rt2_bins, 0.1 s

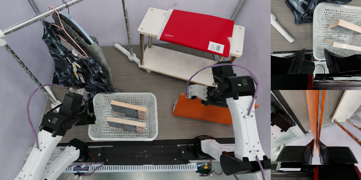R 162 -346 267, 28 -9 -96, 93 -21 29, 14. L 143 256 170, 55 -9 -83, -1 -99 11, 72. Camera -175 4 961, 51 2 -86, -2 -100 -3

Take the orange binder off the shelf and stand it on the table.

0 127 128 127 129 129 127 255 128 128 128 128 128 128 45
